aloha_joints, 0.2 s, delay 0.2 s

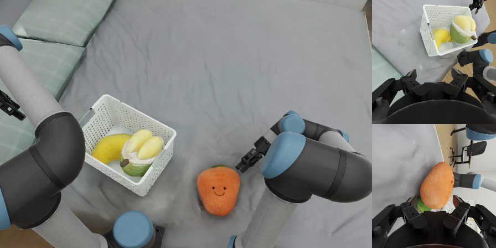R joints -186 -65 110 -76 -63 106, 348 -40 80, -70 54 -47, -38 28 88, 85. L joints -123 -72 67 -62 -105 90, 224 724 345, 0 -46 -89, -50 -77 40, 85. Camera -150 36 1180, 50 14 -86, 28 -96 0
[-2.153, -1.259, 1.178, -1.083, -1.826, 1.566, 1.00, -3.255, -1.142, 1.917, -1.333, -1.097, 1.849, 0.99]

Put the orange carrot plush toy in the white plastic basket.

[-2.153, -1.259, 1.178, -1.083, -1.826, 1.566, 1.00, -3.240, -1.136, 1.956, -1.379, -1.084, 1.858, 1.00]
